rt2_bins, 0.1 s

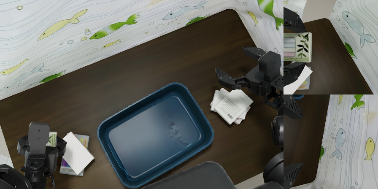R 382 -347 142, 79 20 -58, 26 -97 1, 108. L 353 287 126, 51 10 -85, -38 -87 -33, 76. Camera 161 37 1032, 23 -9 -97, -37 -93 0

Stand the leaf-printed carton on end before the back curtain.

0 128 128 128 128 128 128 0 135 128 131 124 117 133 98
